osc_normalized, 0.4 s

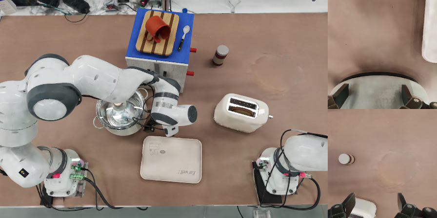R 512 -549 526, 9 -3 -100, -2 -100 2, 71. L 221 123 47, 19 60 -77, -95 32 2, 85. Camera -89 23 1036, 35 0 -94, -1 -100 0

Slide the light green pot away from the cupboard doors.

[-0.059, 0.135, -0.277, -0.062, -0.128, 0.023, 0.16, 0.019, 0.054, 0.002, 0.000, 0.000, 0.000, -1.00]
